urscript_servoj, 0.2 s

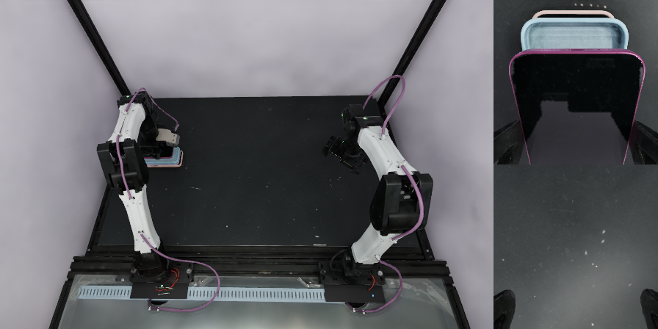R joints 2 98 80 -63 0 37, 346 -296 125, 16 1 -99, -57 -81 -10, 93. L joints 9 131 118 -78 0 99, 435 374 82, -1 0 -100, -100 0 1, 71. Camera -156 -1 940, 52 3 -86, 1 -100 -3
servoj([0.0327, 1.7057, 1.3935, -1.0965, -0.0046, 0.6455]) # right
rq_move(0) # right
servoj([0.1540, 2.2817, 2.0559, -1.3625, -0.0013, 1.7228]) # left
rq_move(60) # left

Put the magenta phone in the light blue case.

rq_move(1) # right
servoj([0.1591, 2.2675, 2.0524, -1.3519, -0.0076, 1.7304]) # left
rq_move(172) # left
